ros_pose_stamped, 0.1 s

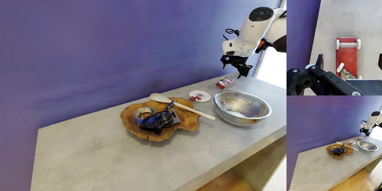R 596 -40 88, 34 -37 -86, -94 -11 -33, 88. Camera 166 753 424, 74 -42 -52, -51 -86 -3
pose: {position: {x: 0.5963, y: -0.0395, z: 0.0880}, orientation: {x: 0.698, y: -0.667, z: 0.262, w: 0.016}}
gripper: {position: 0.0876}

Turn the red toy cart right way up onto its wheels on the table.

pose: {position: {x: 0.5971, y: -0.0407, z: 0.0846}, orientation: {x: 0.697, y: -0.667, z: 0.261, w: 0.015}}
